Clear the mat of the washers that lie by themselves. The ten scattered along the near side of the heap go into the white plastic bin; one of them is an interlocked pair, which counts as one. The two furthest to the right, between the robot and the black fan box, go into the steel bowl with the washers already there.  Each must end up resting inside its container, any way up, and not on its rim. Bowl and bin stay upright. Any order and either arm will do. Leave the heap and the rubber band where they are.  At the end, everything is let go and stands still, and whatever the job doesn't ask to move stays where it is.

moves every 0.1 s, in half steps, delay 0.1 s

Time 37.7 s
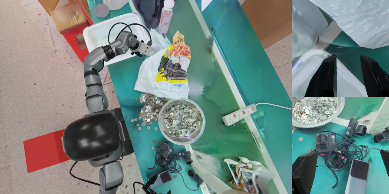C580 R522672183561559552565501424080e459666164 L501686346539592504453524415028e443645318

L544500342487558506500
L536502341489560507500
L520514337491564507500
L514520337495564507500
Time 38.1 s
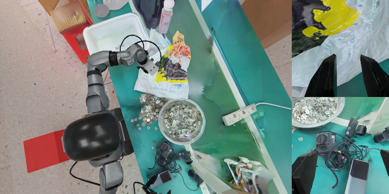C580 R522672183561559552565501424080e459666164 L509685318534593484425516436028e448647318

L497532342500568506500
L492536344502572505500
L478546354506576506500
L473552361509580505500
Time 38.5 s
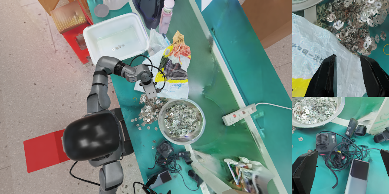C580 R522672183561559552565501424080e459666164 L509691289520593470404512473028e456653317

L462558380511580506500
L458560392511582504500e562522475
L451558410512584502500e553514477
L445558421510586501500
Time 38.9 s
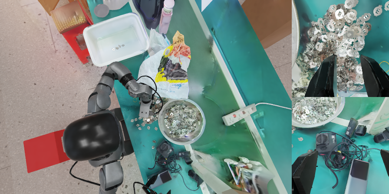C580 R522672183561559552565501424080e459666164 L502701268502595470403508521028e467659314

L442558437509584503500
L446556449509584503500
L454548469509574503500
L459542479509566503500
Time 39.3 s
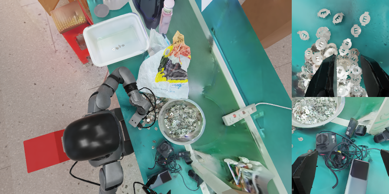C580 R522672183561559552565501424080e459666164 L492711257485596477424504565028e474663309

L472530490508548503500e532494482
L482520491508538503500e533488484
L489510496504522501500
L490504492499512502500
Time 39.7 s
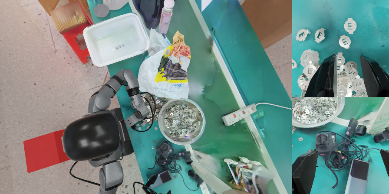C580 R522672183561559552565501424080e459666164 L487717256479597488444498583028e478663306

L498498493
L501496492
L501496492
L503496492
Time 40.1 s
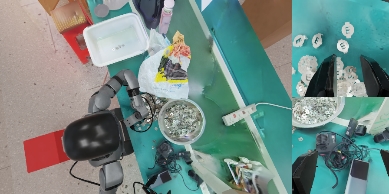C580 R522672183561559552565501424080e459666164 L486717256478597488445498584028e479663306

L502496494
L501496496
hold
hold
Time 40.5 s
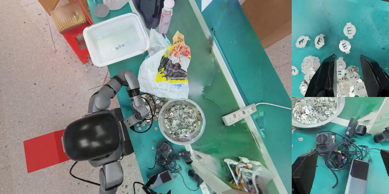C580 R522672183561559552565501424080e459666164 L486717256478597488447499585028e479663306

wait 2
L497510497
L494520494
L494526494
L497524497
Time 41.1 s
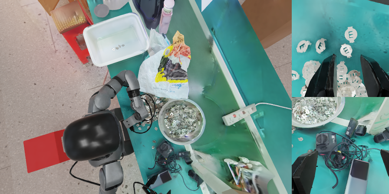C580 R522672183561559552565501424080e459666164 L485718254477597487448499585028e479663305

L496522499
L496520499
L497520501e503500497
L498518506e503498499
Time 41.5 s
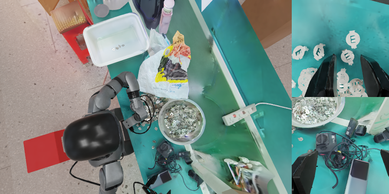C580 R522672183561559552565501424080e459666164 L485722254478597487447499585028e479665304

L497514508502498501472
L496508505501498503472
L499506504502498501485
L499506504502498501485
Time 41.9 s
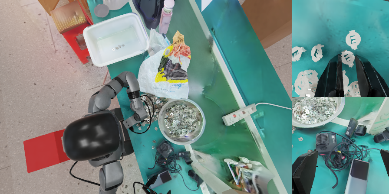C580 R522672183561559552565501424080e459666164 L485723254478597487448499585016e479665304

L499506504502498501485
L499506504
L499506504
L498506506
L499506504
L499506504
L495490502504482506490
L491472501506466508490
L489450502504446512490
L492438506503432514490
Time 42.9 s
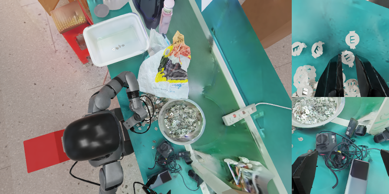C580 R522672183561559552565501424080e459666164 L484720254477596487437496578016e479665305

L496444518503424516490
L498454525503422516490
L499466538504422518490
L502472543504422518490e465482528
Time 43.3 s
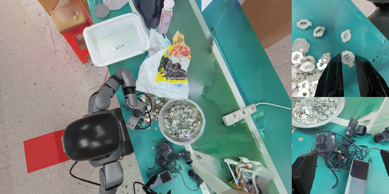C580 R522672183561559552565501424080e459666164 L484711258476595479411487543016e474663308

L504476554505422517490e454478533
L502478558503424514490
L504480572504422512490
L508478584507422509490
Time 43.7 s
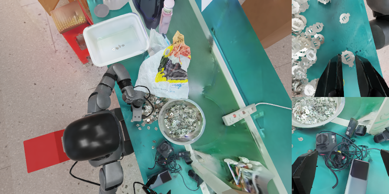C580 R522672183561559552565501424080e459666164 L483707268477593470403475497016e465660314

L510480603513424505490
L511480619518424504490
L511478636523426502490
L513476647526428499490
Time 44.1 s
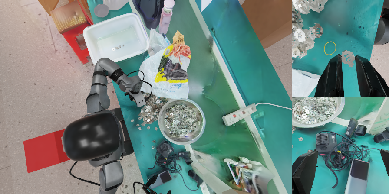C580 R522672183561559552565501424080e459666164 L483705286485594470417471452016e452654317

L513472653527436495490
L512468657531442492490
L511460659532448488490
L510454661533450484490
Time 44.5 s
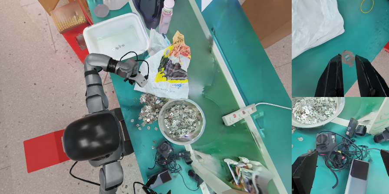C580 R522672183561559552565501424080e459666164 L482701312493598481442481421016e443644318

L506446661535454481490
L501440662536458481490e493474495
L482438662540462484490e492484497
L464442659540462489490
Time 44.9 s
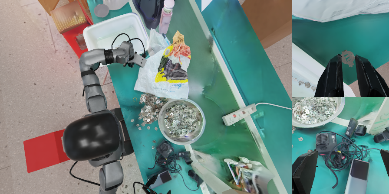C580 R522672183561559552565501424080e459666164 L481695338504600498465500406016e441640317

L434470648538464495490
L415490637536466500490
L396530613530472506490
L388556594524474511490
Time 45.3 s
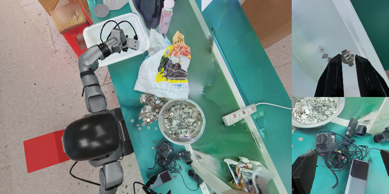C580 R522672183561559552565501424080e459666164 L471692361507598518485519403016e439642317

L383580566519478513490
L382588551518480515490
L394580534516486514490
L408566526517488512490
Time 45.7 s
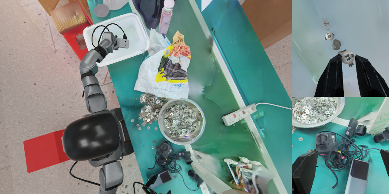C580 R522672183561559552565501424080e459666164 L454708371501596527498527404016e436651315

L427544521515492512490
L440530514511494510490
L459510513507498511523
L471500509505498510523
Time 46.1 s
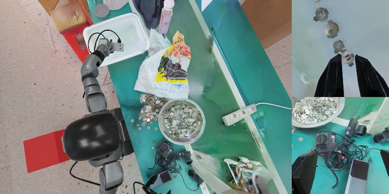C580 R522672183561559552565501424080e459666164 L444718372498595532502532405018e435657314

L478492509505500510517
L478492509504498508500
L478492507504498508500
L478492507504498508500
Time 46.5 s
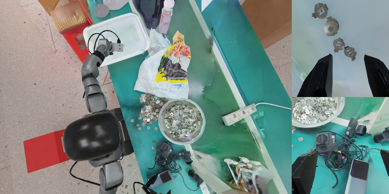C580 R522672183561559552565501424080e459666164 L444718373498595533501533405038e435658314

L483494505502500507500
L490494505
L497496503
hold
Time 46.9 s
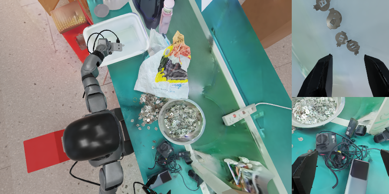C580 R522672183561559552565501424080e459666164 L441717374495594533501533406038e435657314

hold
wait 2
L520472505498502495493
L542446509494506492493
L580418503492514482500
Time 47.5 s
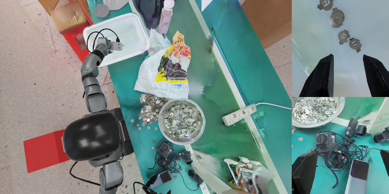C580 R522672183561559552565501424080e459666164 L442714375495594533500533406033e435655314

L605408491485520478500
L625406471482528472500
L628412457479532471500
L630432428474540472500
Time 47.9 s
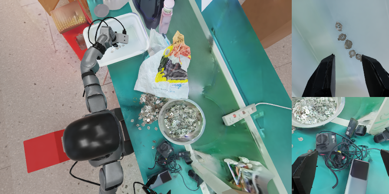C580 R522672183561559552565501424080e459666164 L459698373509596526491527404032e438647317

L631442413472544471500
L618472385468552478500
L608492371464556481500
L589510353465560490500
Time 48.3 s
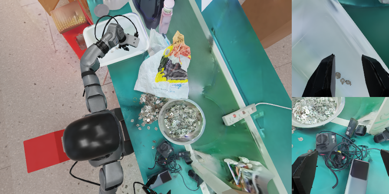C580 R522672183561559552565501424080e459666164 L480689358526597504467513406032e440643317

L572520345466560494500
L552522336468562499500
L543520333470562500500
L527518329475562499500
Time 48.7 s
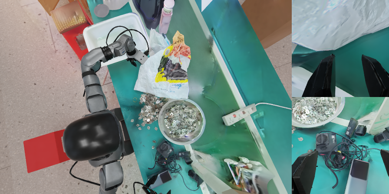C580 R522672183561559552565501424080e459666164 L492693332523595477435497424032e440645317

L515520329475562498500e508504501
L501526330479558494500e506514500
L495530330477558492500
L485540333479552488500
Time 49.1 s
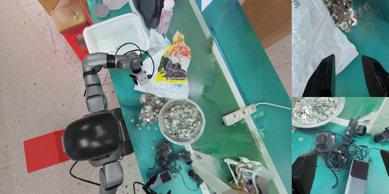C580 R522672183561559552565501424080e459666164 L493698303511590459412489453032e442647317

L477546339481550487500
L463554349486544486500
L457556353486542486500
L453556377490532488500
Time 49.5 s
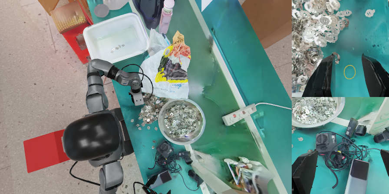C580 R522672183561559552565501424080e459666164 L489707275503585447402492481032e444657316

L455552395493526489500
L463542425496516492500
L472532443498512495500
L484514467498506495500
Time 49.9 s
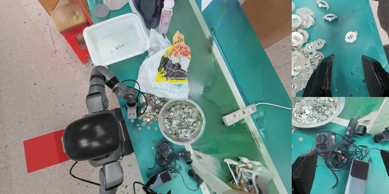C580 R522672183561559552565501424080e459666164 L481717260500584445400496494032e444666313

L492500476495504496500
L498492482495504496500
L500490483494504498500
L500490483494504498500
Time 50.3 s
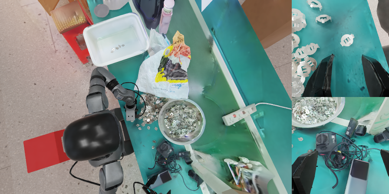C580 R522672183561559552565501424080e459666164 L480719258500584446400497495032e444668312

L500490483492502497500
L500492487
L499494491
L500496494
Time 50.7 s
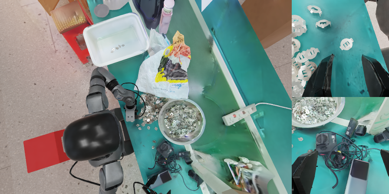C580 R522672183561559552565501424080e459666164 L480718257500583445400498496032e444668311

L501496496
hold
hold
hold
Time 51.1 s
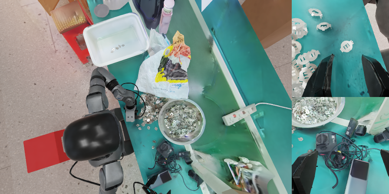C580 R522672183561559552565501424080e459666164 L480717256500583444400498496032e444669311

hold
L501510492
L499518485
L500524487
L499524496
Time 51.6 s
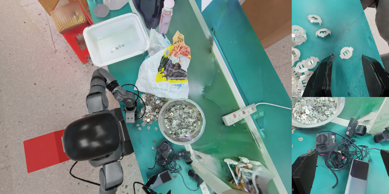C580 R522672183561559552565501424080e459666164 L480718254500581442400498497032e445670310

L499520496
L499520496
L499520502
L499520508
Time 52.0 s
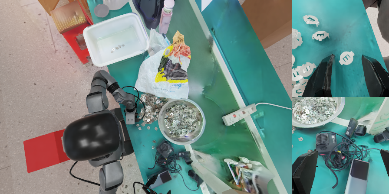C580 R522672183561559552565501424080e459666164 L480721252500582442400498497032e445672309

L499514508504500499469
L497510508504500501469
L496508505502500501483
L496508505502500501483
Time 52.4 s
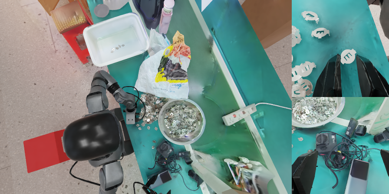C580 R522672183561559552565501424080e459666164 L480722252501582443400498497018e445673309

L496508505504500501483
L497508508
L495506507
L496506505
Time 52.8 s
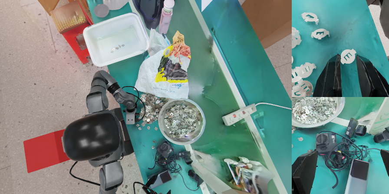C580 R522672183561559552565501424080e459666164 L480722252501582443400499498018e445673309

L498506506
L498506506
L496476518499494508490
L493446531496490516490
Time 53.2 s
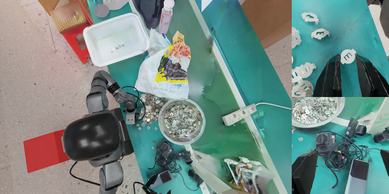C580 R522672183561559552565501424080e459666164 L480722253501582443400499497018e445671309

L503416563497480520490
L515402582501472522490
L521422614509462522490
L522442629513458522490
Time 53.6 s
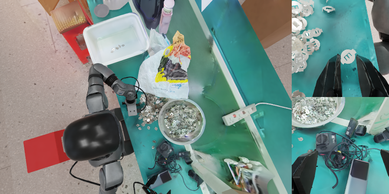C580 R522672183561559552565501424080e459666164 L480711267496584446403485483018e442661314

L523462644517456517490
L527468650517456512490
L525472656519456507490
L524472659523456502490
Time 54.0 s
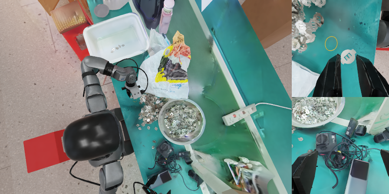C580 R522672183561559552565501424080e459666164 L480706292496589455414474456018e438648316

L519466662525456494490
L520458664529456489490
L519448666535456481490
L518440664536456477490
